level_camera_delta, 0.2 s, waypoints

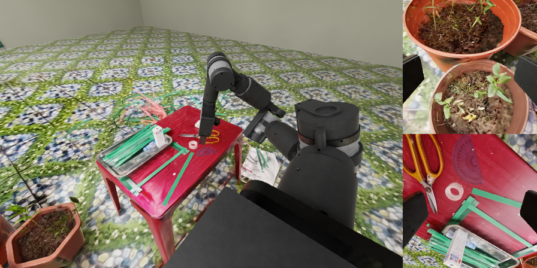R 9 459 544, -12 98 16, -7 15 -99, 86. L -644 720 -103, -61 67 42, 59 4 81, 86. Base. Head -52 40. Camera 601, 0 65 76, 100 0 0

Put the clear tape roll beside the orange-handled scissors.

done
